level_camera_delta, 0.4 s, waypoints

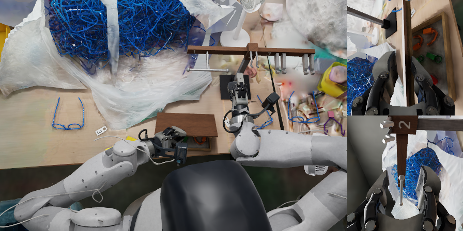R 224 885 453, 1 3 100, 0 100 -3, 49. L 35 1014 289, 78 45 45, -4 74 -67, 22. Camera 1144, 0 94 34, 100 0 0

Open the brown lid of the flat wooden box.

R500500500500500500501 L517470525481491494499
